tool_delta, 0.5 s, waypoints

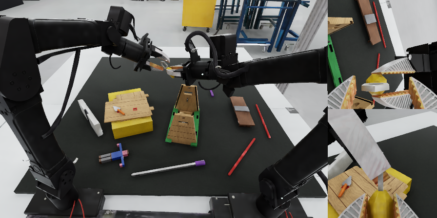R 27 298 558, -83 26 50, 52 1 85, 19. L -2 279 568, 87 46 16, 49 -81 -31, 44. Camera 563, 0 65 76, 100 0 0

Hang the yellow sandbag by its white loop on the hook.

R500500500500500500481 L504496504504503500501
